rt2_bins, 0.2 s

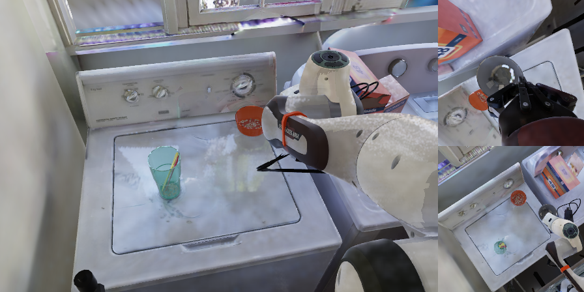R 573 -110 125, 15 -7 -99, -88 44 -16, 4. Camera 24 214 804, 67 -12 -73, -18 -98 0

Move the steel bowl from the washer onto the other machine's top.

0 118 115 130 128 128 120 255
